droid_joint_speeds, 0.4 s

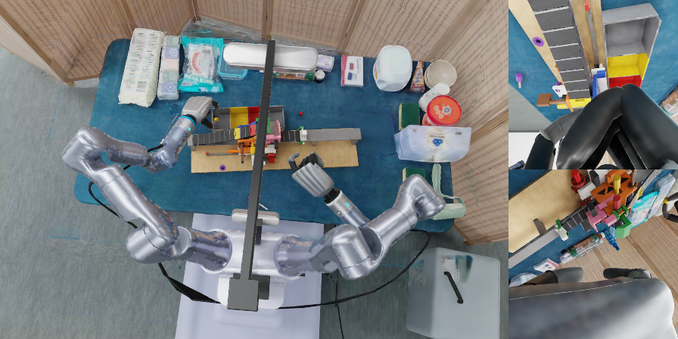R joints 38 -81 -22 -107 -113 102 -90, 294 -123 271, 77 26 -58, 9 86 51, 25, tips -11 100 117, -23 128 134, -28 81 85, -45 82 78, -63 85 73. L joints -56 -57 -13 -117 17 51 29, 433 163 177, -1 -59 -81, 100 -2 0, 12, tips -6 95 114, 14 113 143, 16 84 79, 34 89 74, 51 87 66. Camera -70 -10 1304, 29 3 -96, 9 -100 0

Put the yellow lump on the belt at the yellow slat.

[-0.07, 0.01, -0.03, 0.02, 0.07, 0.14, 0.34, 0.70, 0.000, 0.000, 0.000, 0.000, 0.000, 0.000, 0.000, 0.000, 0.000, 0.000, 0.000, 0.000, 0.000, 0.000, 0.000, -0.40, -0.44, -0.12, -0.34, -0.64, 1.01, 0.15, 1.00, 0.000, 0.000, 0.000, 0.000, 0.000, 0.000, 0.000, 0.000, 0.000, 0.000, 0.000, 0.000, 0.000, 0.000, 0.000]
